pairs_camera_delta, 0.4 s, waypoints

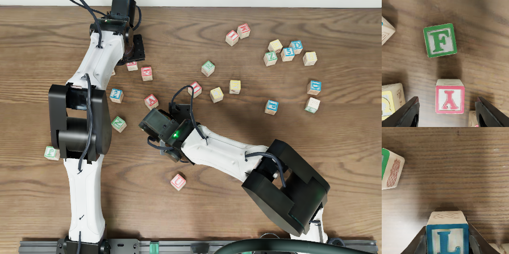R -27 36 919, -2 -1 100, 100 0 2, 30. L -183 -211 971, -7 -2 100, 98 -17 7, 48. Camera 911, 2 -33 -94

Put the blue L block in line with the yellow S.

R: position x=+2 y=-1 z=-4 rotation rx=+0.0 ry=-0.1 rz=+0.0 grip=+11 | L: position x=+0 y=+0 z=+0 grip=+1
